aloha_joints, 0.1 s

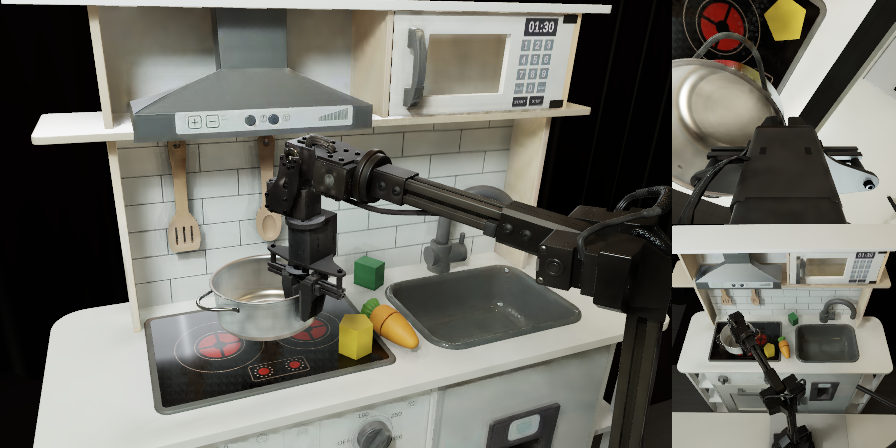R joints 29 5 -9 -1 95 93, 278 148 166, 0 0 -100, -90 -43 1, 7. Camera -192 341 462, 83 -40 -37, -43 -90 2
[0.499, 0.090, -0.161, -0.015, 1.658, 1.617, 0.14]

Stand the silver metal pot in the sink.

[0.497, 0.085, -0.164, -0.012, 1.660, 1.618, 0.00]
